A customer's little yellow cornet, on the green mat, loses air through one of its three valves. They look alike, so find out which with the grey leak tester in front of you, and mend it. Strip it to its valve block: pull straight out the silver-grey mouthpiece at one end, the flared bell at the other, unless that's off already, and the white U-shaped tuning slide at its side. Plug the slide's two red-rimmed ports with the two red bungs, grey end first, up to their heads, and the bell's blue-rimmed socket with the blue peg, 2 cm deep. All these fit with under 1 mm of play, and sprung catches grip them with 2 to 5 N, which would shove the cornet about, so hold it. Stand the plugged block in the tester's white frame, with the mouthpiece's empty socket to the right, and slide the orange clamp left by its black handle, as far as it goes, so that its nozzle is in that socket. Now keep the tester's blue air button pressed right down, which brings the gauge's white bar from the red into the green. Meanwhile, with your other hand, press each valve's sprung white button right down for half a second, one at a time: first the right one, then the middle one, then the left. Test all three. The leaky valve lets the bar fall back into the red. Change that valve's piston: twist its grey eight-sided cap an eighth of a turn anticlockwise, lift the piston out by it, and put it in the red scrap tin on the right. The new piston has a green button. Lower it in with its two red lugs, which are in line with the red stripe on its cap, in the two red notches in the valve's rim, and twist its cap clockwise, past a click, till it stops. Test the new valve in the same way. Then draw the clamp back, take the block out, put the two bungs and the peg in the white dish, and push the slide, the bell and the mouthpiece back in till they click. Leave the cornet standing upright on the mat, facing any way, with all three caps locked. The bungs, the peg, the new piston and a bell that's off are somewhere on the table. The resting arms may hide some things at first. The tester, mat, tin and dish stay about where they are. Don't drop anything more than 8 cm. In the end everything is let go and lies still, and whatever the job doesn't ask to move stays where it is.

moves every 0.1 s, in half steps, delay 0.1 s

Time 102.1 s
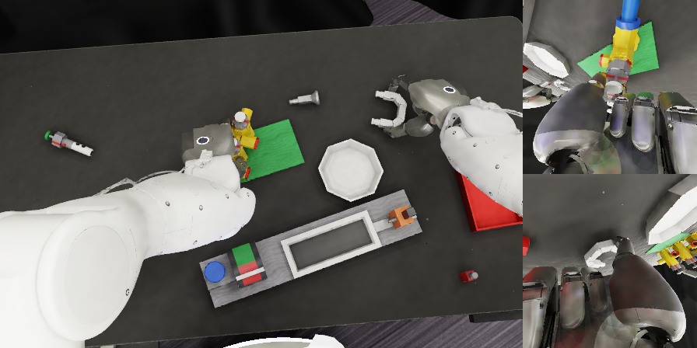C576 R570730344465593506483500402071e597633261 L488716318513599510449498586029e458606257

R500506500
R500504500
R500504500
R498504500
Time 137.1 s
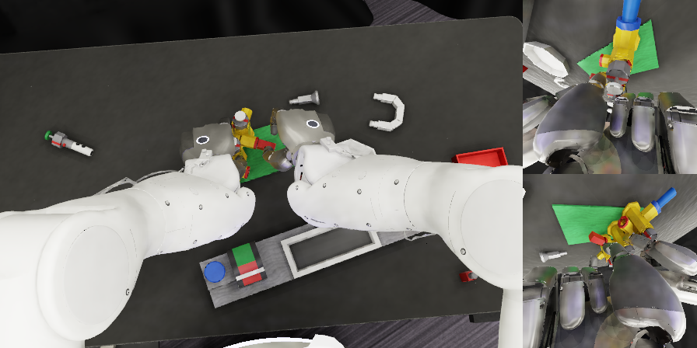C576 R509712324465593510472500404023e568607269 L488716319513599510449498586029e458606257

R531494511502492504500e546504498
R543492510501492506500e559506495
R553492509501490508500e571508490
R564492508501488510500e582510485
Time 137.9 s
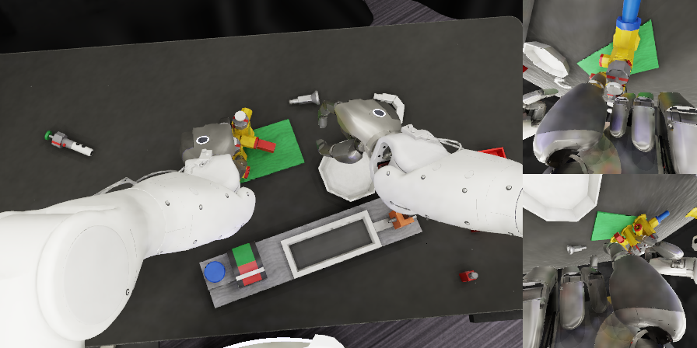C576 R535708325453588505490501400023e600612260 L488716319513599510449498586029e458606257

R601498467503488508500e596522434
R602500455503486506500e593524424
R603502445504486504500e586524415
R602504437504488504500e577524406
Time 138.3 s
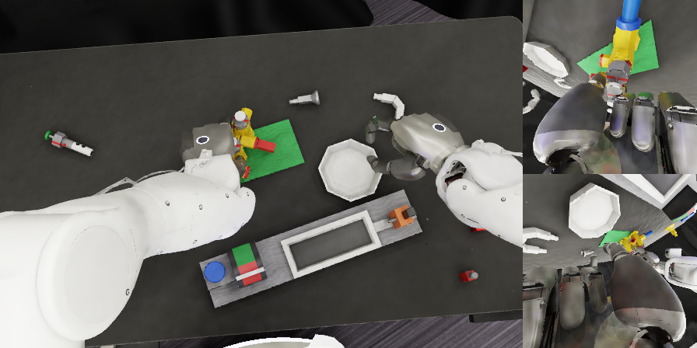C576 R558708315449586502502504400023e620616244 L488716319513599510449498586029e458606257

R599508426502488504500e567524401
R596512418500490502500e557524397
R588514413500492500500e545524396
R580514411500492500500e535522397
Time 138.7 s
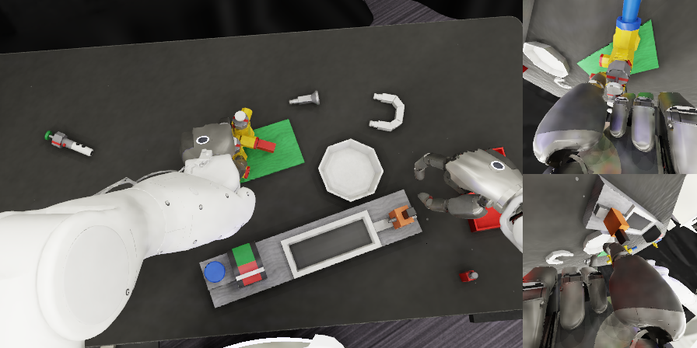C576 R578710297448585498511505401023e633622222 L488716319513599510449498586029e458606257

R570514410498492500500e525520400
R562516413496494498500e514518407
R554518414496494498500e508514414
R541514423496496500500e503514424
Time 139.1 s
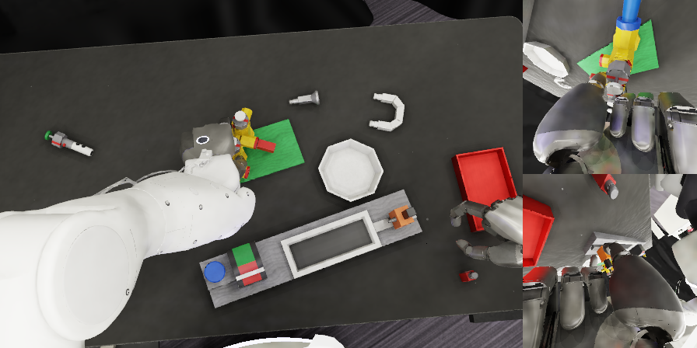C576 R592713278449586494517503401023e637625202 L488716319513599510449498586029e458606257

R534512435496498500500e498512436
R527510446498498500500e496508449
R515506461498498500500e497504464
R508504477e498502480
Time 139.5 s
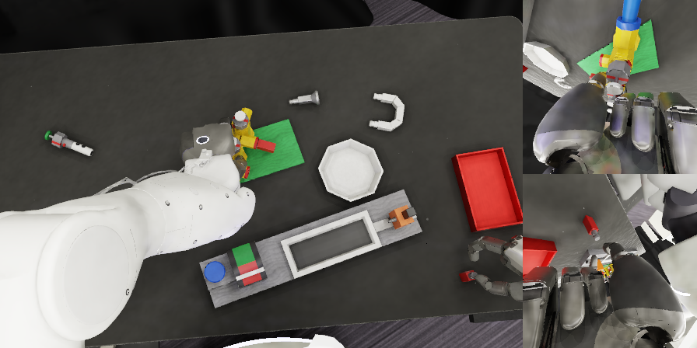C576 R598716266450586491518500402023e637628191 L488716319513599510449498586029e458606257

R503500492e499500492
hold
hold
hold
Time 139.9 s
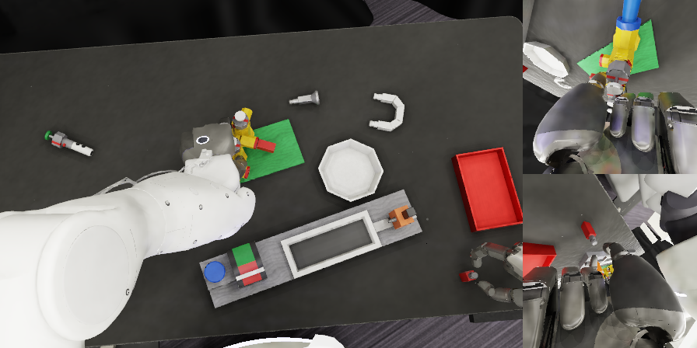C576 R598716265450586491518500402023e637628190 L488716319513599510449498586029e458606257

hold
R500512498
R500520498500498500500
R500518502
R498518502
R498516500
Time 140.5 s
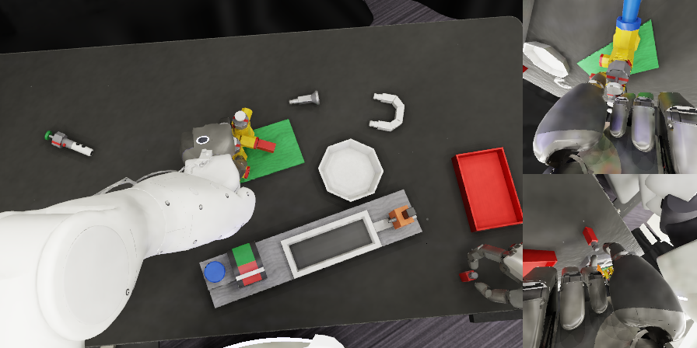C576 R598720264450586490519500402023e637627193 L488716319513599510449498586029e458606257

R500514500500498500500
R502512502
R500510502
R500510502
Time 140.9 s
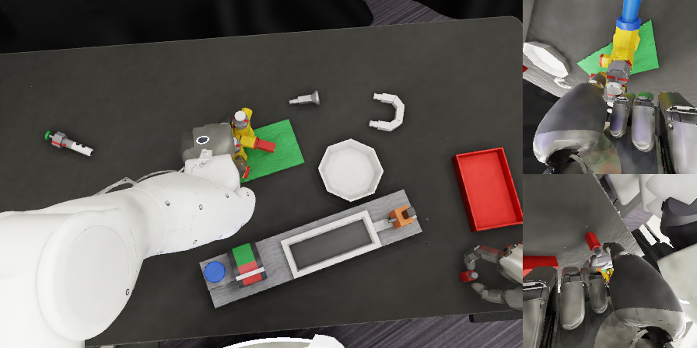C576 R598723264450586489520500402023e638627198 L488716319513599510449498586029e458606257

R500510502
R500508500
R500508500
R500508502
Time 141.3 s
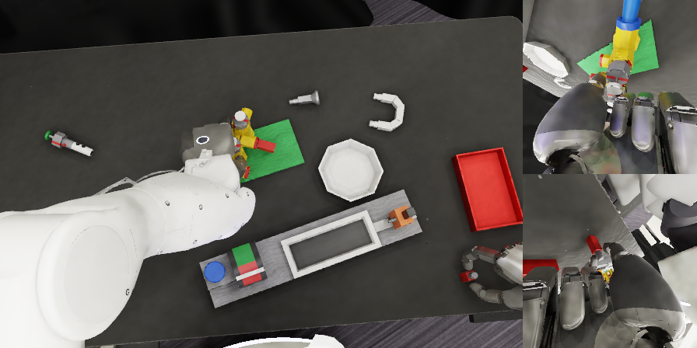C576 R598725264450586490520500402023e637626201 L488716319513599510449498586029e458606257

R500508502500498498500
R502508500
R502508500
R500506500
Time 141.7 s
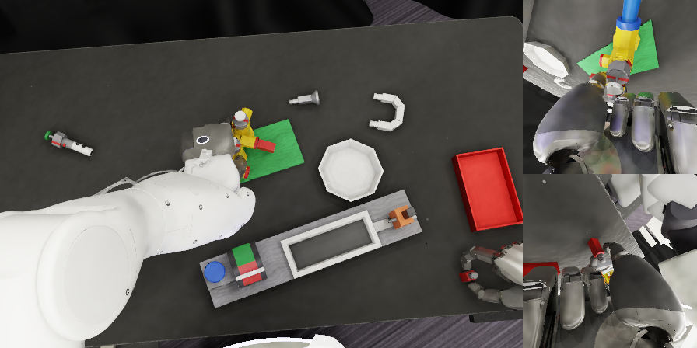C576 R598727264451586489521500402023e637626204 L488716319513599510449498586029e458606257

R500506500
R500508500
R500508500
R500508500
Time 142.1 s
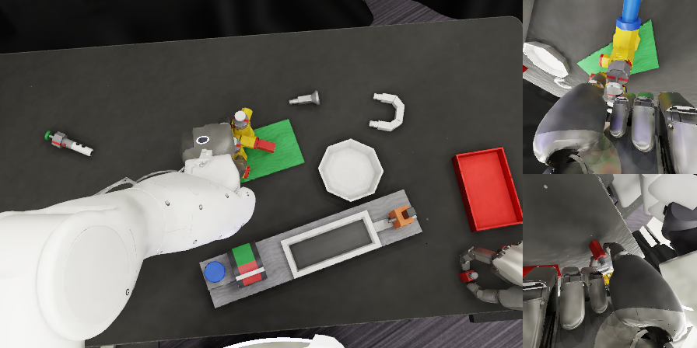C576 R598728264451586489521500402023e637625207 L488716319513599510449498586029e458606257

R500506500
hold
hold
hold
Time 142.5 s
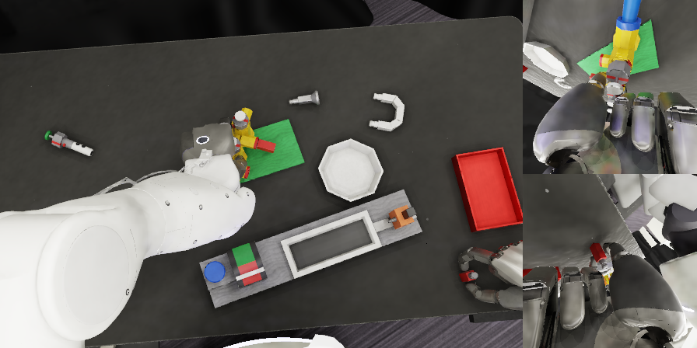C576 R598729264451586489521500402023e637625209 L488716319513599510449498586029e458606257

hold
R500500500500500500475
R500500500500498500475
R500500500500498500490
R500500500500500500490
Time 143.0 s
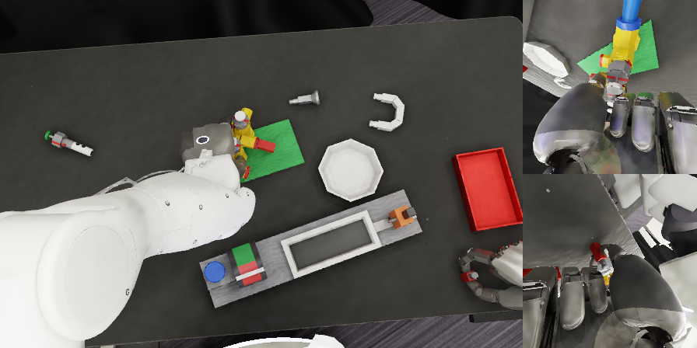C576 R598729264451586489522500402013e637626205 L488716319513599510449498586029e458606257

R500500500500500500490
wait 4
R500454500
R500410500
R504398504
R504400500
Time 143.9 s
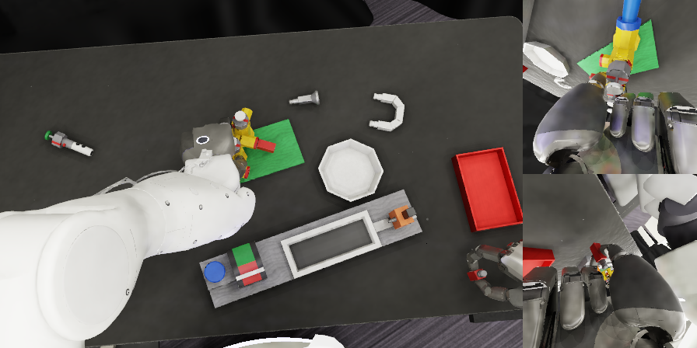C576 R598713265451586489522500403013e637629189 L488716319513599510449498586029e458606257

R502446498
R502490498e502488498
Re503488506
hold
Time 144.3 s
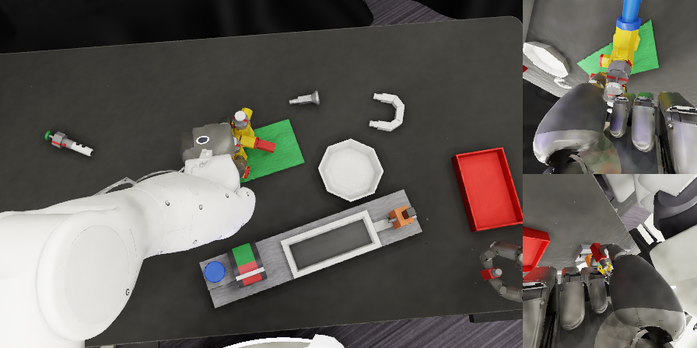C576 R598706264451586489522500402013e636628182 L488716319513599510449498586029e458606257

hold
R504504502498500496490e501498506
R517514510493498485490e506490523
R534524523489496471490e510484545
